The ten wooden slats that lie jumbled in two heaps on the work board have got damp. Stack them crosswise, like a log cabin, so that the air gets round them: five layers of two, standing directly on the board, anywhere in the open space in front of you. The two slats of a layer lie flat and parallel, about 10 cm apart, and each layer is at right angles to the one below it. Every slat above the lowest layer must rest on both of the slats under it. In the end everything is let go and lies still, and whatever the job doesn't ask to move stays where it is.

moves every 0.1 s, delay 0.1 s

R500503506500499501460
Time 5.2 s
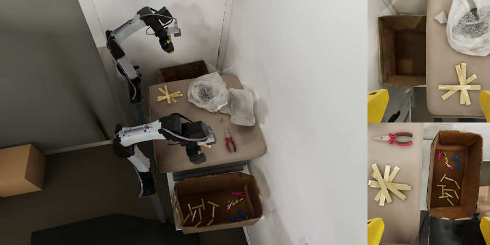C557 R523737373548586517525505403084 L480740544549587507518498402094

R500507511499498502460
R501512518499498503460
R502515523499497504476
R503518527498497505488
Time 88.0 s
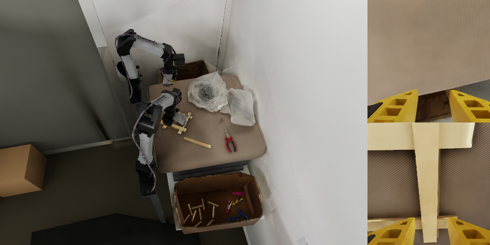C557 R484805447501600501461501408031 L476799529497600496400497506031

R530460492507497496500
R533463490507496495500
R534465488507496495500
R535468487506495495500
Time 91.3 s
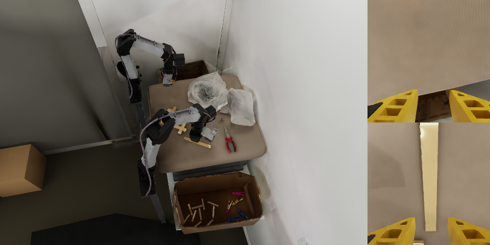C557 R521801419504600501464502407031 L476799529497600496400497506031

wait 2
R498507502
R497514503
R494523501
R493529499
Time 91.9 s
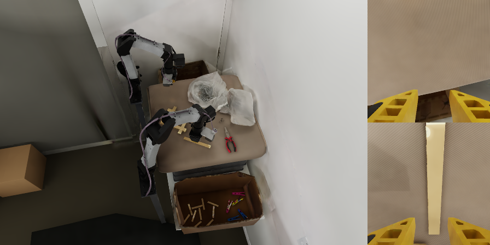C557 R522804420506600503465505406031 L476799529497600496400497506031

R494528498
R495524497
R496517497
R497514498
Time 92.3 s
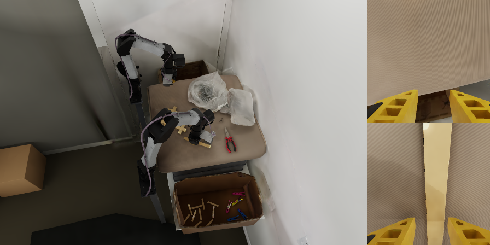C557 R520813420505600502465504407031 L476799529497600496400497506031

R497509498
R498505498
R498505498
R497505498
R497505498
R497506498
R497501498499501501482
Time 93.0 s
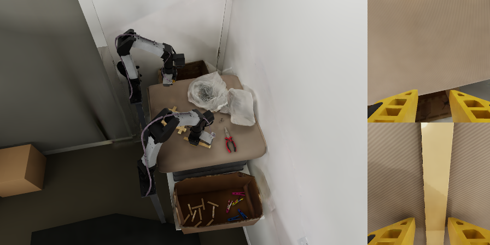C557 R521814420505600502465504407027 L476799529497600496400497506032

R497496498499501501482
R498497498499501501491
R499497499
R504486504502500498500
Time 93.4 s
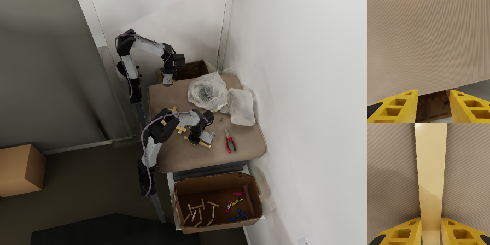C557 R520814420505600502464504407017 L476799529497600496400497506031

R509476508504500496500
R508470511504500495506
R508465514505500495500
R502461519505500495500
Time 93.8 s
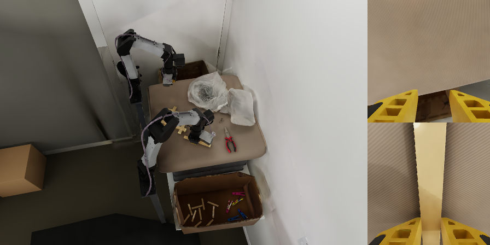C557 R520811421504600501464502407017 L476799529497600496400497506032

R500458524505501495500
R495464531504501496500
R491471535503502498500
R489474538503502498500
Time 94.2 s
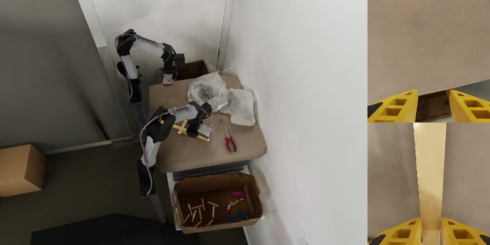C557 R516803429505600501466503406017 L476799529497600496400497506031

R488477539503503498500
R487482539502504499500
R486484539502504500500
R486486539502504499500
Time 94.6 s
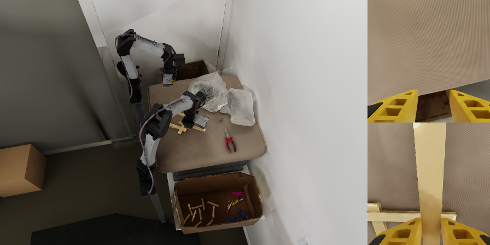C557 R511798441505600502466504406017 L476799529497600496400497506031

R485486539502504499500
R484487539502504500500
R485489540502504500500
R485491540502504500500
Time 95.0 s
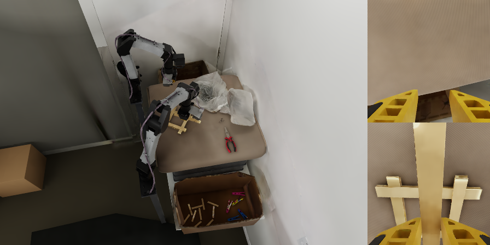C557 R505795454506600502465504406017 L476799529497600496400497506032

R484492540502504500500
R484494538502503500500
R486495535502503500500
R492496523502503500500
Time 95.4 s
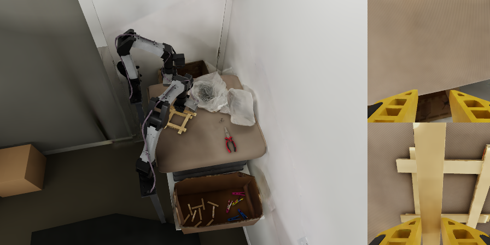C557 R499795466506600502464504407017 L476799529497600496400497506032

R494497519502503500500
R494497518502503500500
R496497515
R496500508
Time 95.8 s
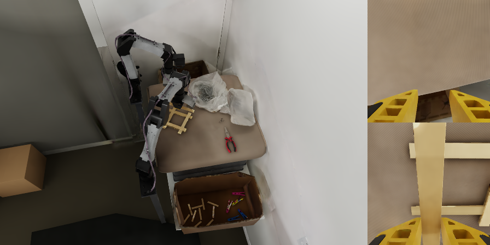C557 R496796471506600502463505407017 L476799529497600496400497506032

R499501501502501500500
R500503500
R499505498
R500502498
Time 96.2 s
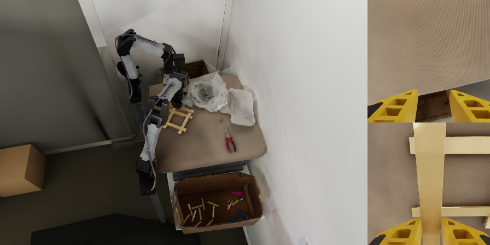C557 R496799472506600502462504408017 L476799529497600496400497506032

R500501498500501500500
R499501497
R500501498500501501500
R500504498499500501500
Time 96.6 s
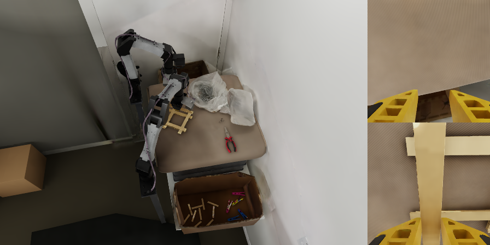C557 R495801471506600501462503408017 L476799529497600496400497506032

R500504498
R500503499
R500503498
R500502498
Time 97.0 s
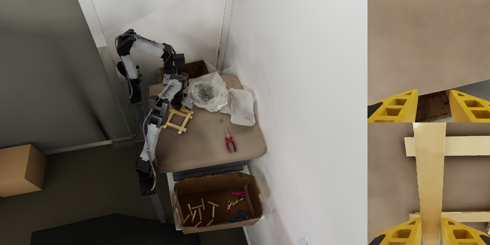C557 R495801471506600501462503408017 L476799529497600496400497506032

R500502498
R500502498
R500502498
R500502499
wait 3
R501508500
R501516500
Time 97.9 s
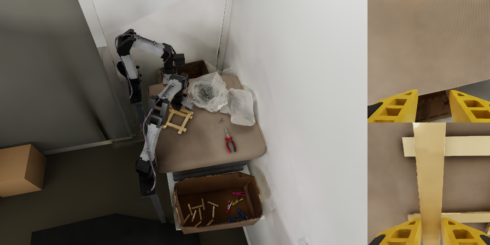C557 R495802471506600501462503408017 L476799529497600496400497506032

R500521499
R500521498
R500516498
R500512499
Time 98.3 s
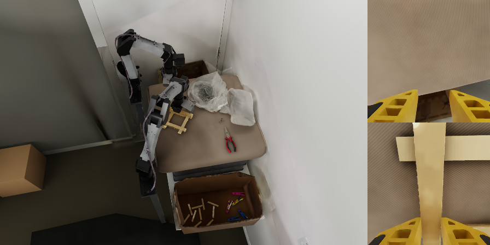C557 R495809471505600501462503408017 L476799529497600496400497506032

R500507499
R501504499
R501502500
hold
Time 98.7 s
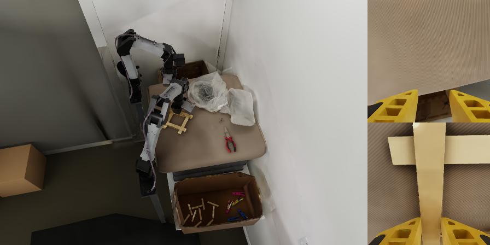C557 R495810471505600500462502408017 L476799529497600496400497506032

hold
hold
R501500500500500500514
R500500500500500500514
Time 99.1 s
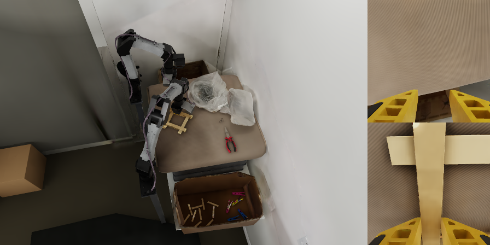C557 R495811471505600500462502408026 L476799529497600496400497506032

R502493504501500500509
R503487507502500499500
R504474509505500498500
R504461509507500497500
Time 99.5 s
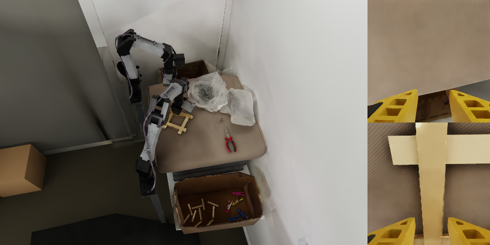C557 R495809471505600500462502408031 L476799529497600496400497506032

R503457506506500497500
R502451505507500497500
R501444503508500497500
R501438500508500497500
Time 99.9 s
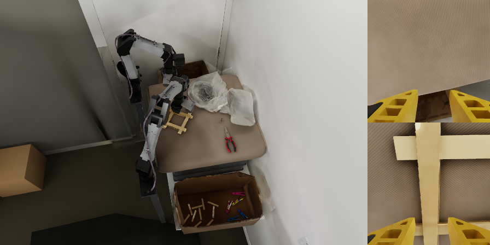C557 R495804470504600498462500408031 L476799529497600496400497506032

R500434498509500496500
R499435496509500496500
R497439493508500496500
R497444491508500497500
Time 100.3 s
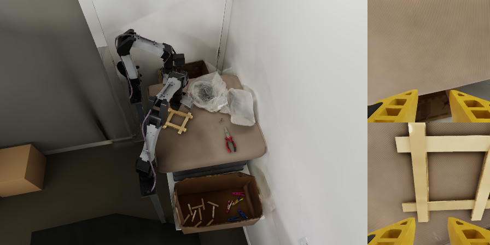C557 R493792467504600499462501408031 L476799529497600496400497506032

R495457486506500498500
R494467482503500498500
R494476484
R497488491502500499500
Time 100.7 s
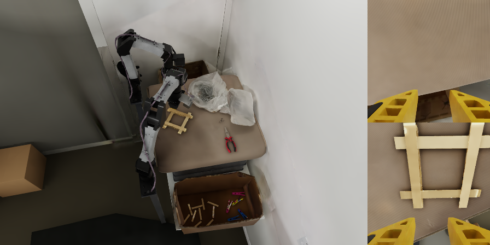C557 R492785463504600500462502408031 L476799529497600496400497506032

R500495498504500498500
R500495499504500498500
R500492499504500498500
R500490498504500498500
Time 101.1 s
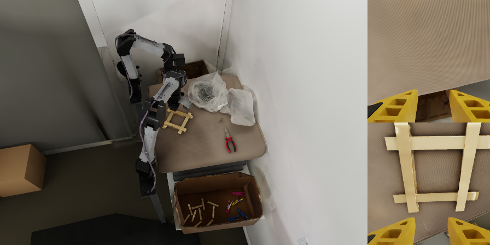C557 R492789462504600499462501408031 L476799529497600496400497506032

R500490498503500498500
R500490498
R501491499502500499500
R501493498
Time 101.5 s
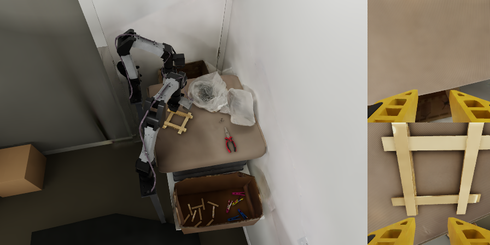C557 R491791462504600499462501408031 L476799529497600496400497506032

R500492499
R500492499
R500491499
R500491499
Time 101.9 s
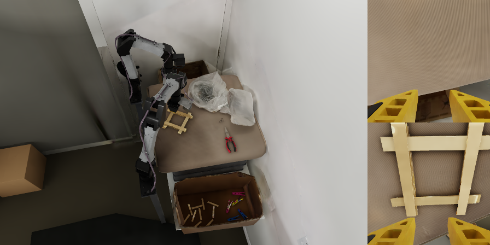C557 R491791462504600499462500408031 L476799528497600496400497506032

R500491499
R500491499
R500491499
R500491500
R500491500
R500494500
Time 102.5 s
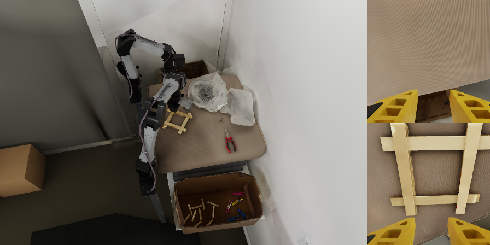C557 R491789462504600500462502408031 L476799528497600496400497506032

R500497500
hold
hold
hold
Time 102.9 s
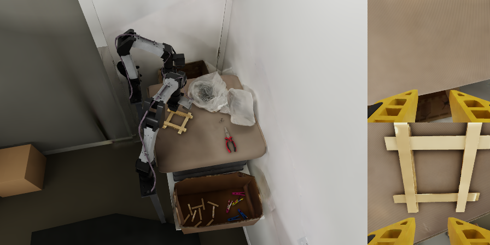C557 R491788462505600501462503408031 L476799528497600496400497506032

hold
hold
hold
hold
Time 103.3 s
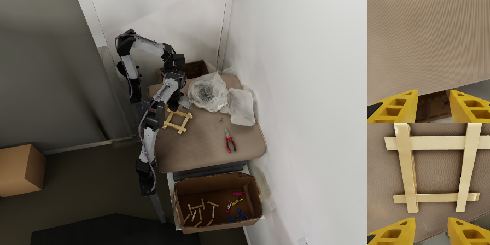C557 R491788462505600501462503408031 L476799528497600496400497506032

hold
hold
hold
hold
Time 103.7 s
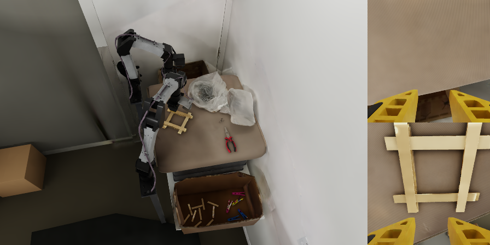C557 R491788462505600501462503408031 L476799528497600496400497506032

hold
hold
hold
hold
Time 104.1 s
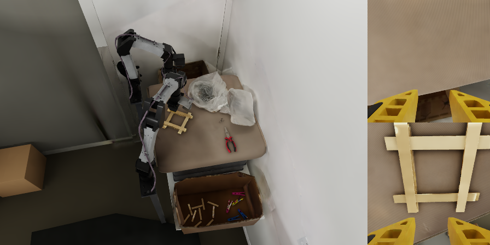C557 R491788462505600501462503408031 L476799528497600496400497506032

done
